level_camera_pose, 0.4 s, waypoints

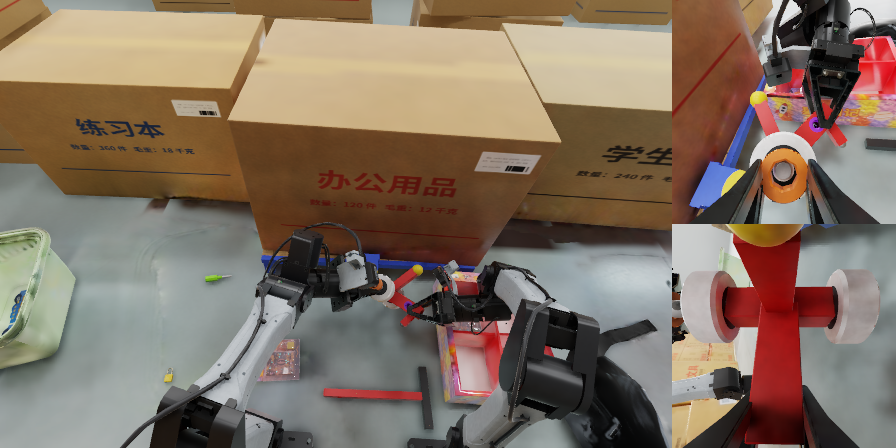R 186 725 319, -92 38 11, 39 89 24, 28. L 83 643 343, 88 42 21, 14 19 -97, 31. Camera 863, 1 79 62, 100 -1 0
R547681330408538511539589524028 L521661336588542521514519403031

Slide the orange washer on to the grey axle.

R547681330408538511539589524000 L521661337588542523515520403000
